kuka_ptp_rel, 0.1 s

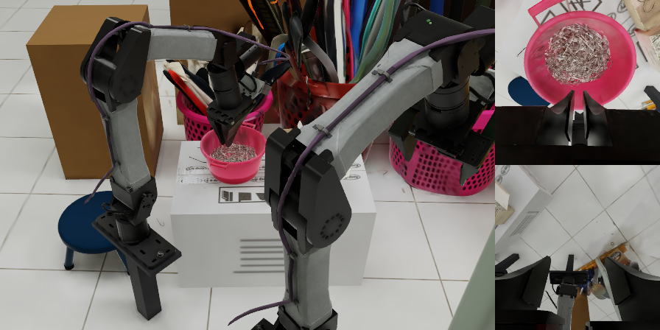R joints -11 85 110 -87 -5 -10, 274 -261 307, 49 0 -87, 2 -100 1, 87. L joints 2 89 68 -56 1 1, 289 229 104, 24 -1 -97, 1 -100 1, 13. Camera -389 -486 806, 57 54 -62, 69 -72 0

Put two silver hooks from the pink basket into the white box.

L: PTP_REL {A1 0.03, A2 0.33, A3 -0.26, A4 0.39, A5 0.18, A6 0.23}
L: GRIP(12.8)
